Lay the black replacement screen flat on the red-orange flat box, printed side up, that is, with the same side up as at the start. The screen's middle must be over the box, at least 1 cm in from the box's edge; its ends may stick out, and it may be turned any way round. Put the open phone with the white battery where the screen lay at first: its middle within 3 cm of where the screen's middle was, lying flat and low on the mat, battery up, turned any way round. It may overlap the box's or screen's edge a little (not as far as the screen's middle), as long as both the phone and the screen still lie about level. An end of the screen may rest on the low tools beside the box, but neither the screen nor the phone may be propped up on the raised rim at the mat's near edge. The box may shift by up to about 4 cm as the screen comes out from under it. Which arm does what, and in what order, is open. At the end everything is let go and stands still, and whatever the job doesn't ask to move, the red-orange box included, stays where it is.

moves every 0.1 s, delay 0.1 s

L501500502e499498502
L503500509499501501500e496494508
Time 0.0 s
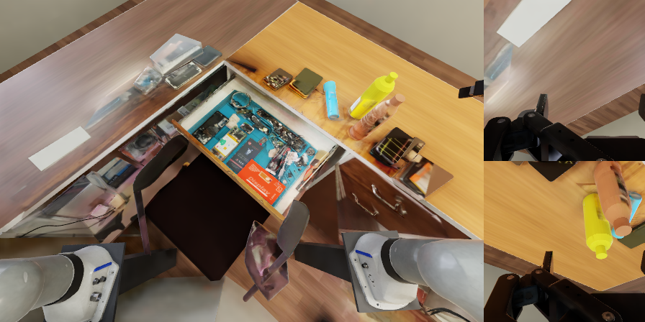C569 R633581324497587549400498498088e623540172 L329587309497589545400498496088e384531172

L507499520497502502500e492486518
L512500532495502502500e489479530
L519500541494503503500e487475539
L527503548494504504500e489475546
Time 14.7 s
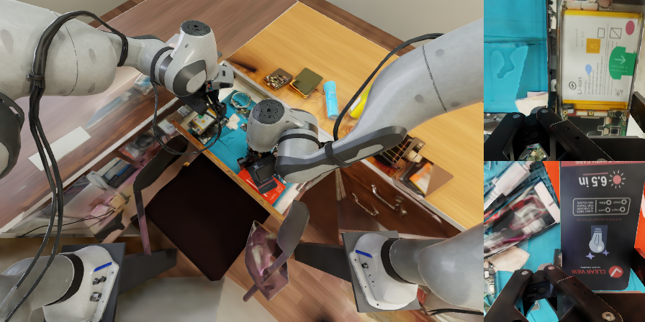C569 R519676312500600499413500450071e606535287 L478665364500600500423500564072e416542278

R499501495500495500490
R499503496500496500490
R499504496500495500490
R499505494500495500490
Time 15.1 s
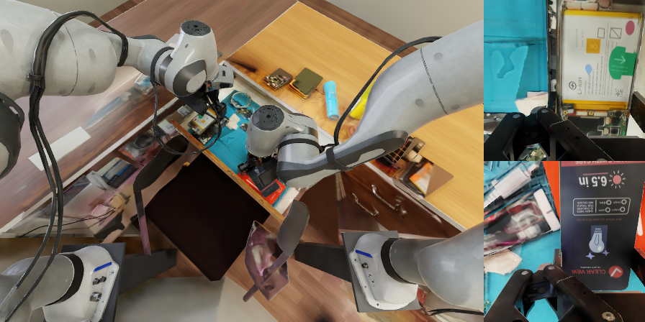C569 R519676309501600499417500444071e605535287 L478665364500600500423500564072e416542278

R499503495501496501490
R499504499
R500506501
R499507502
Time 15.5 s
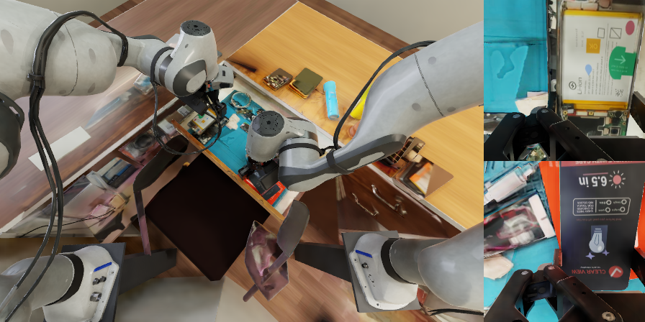C569 R519678307500600500420500440071e605536288 L478665364500600500423500564072e416542278

R498505501
R498502502
R499499502
R499499502
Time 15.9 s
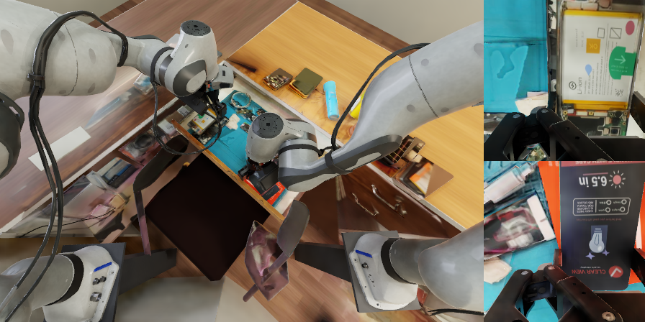C569 R519680307500600500420500440071e604536288 L478665364500600500423500564072e416542278

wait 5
R501500500500500499514 L506501495
R501500500500500499509 L511503491
R500500500500500500509 L518504486
L520505484
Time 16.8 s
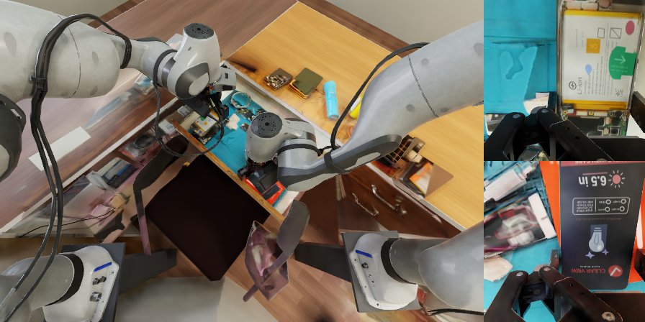C569 R519680308500600500420500440079e604536288 L481666361500600500423500564072e417542278

R501493500 L520505484
R501485500 L520506485
R506476502 L520506485
R512473502 L520506485
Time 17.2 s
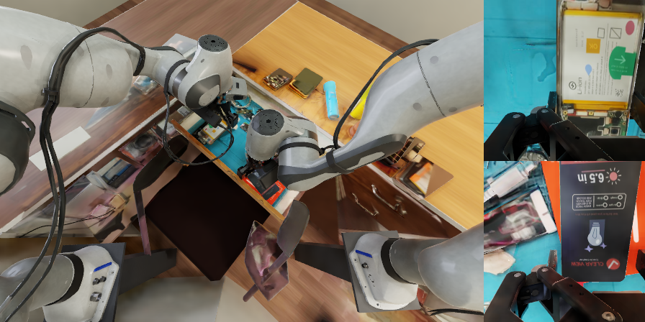C569 R519674308500600501420500440080e606533285 L490668353500600500424500564072e421543276

R518480503 L520506485
R521487503 L520506485
R521492502 L521506485
R521491503 L521506485
